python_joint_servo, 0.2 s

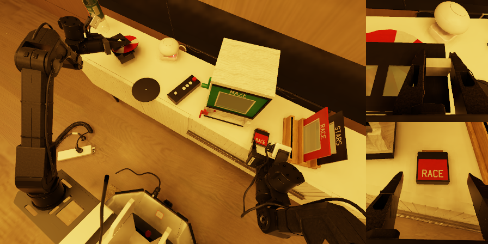R joints 20 110 -35 -74 -11 -5, 453 -195 345, 87 17 -47, 19 -98 1, 70. L joints 35 123 -76 -62 -61 -20, 530 496 389, 84 -44 -30, -34 -88 33, 24. Camera 183 -33 919, 32 21 -92, 54 -84 0
right.servo_j([0.349, 1.915, -0.614, -1.299, -0.184, -0.079])
right.gripper.move(0.070)
left.servo_j([0.614, 2.142, -1.331, -1.077, -1.067, -0.345])
left.gripper.move(0.024)

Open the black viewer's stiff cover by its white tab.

left.servo_j([0.647, 2.153, -1.439, -1.066, -1.140, -0.565])
left.gripper.move(0.000)
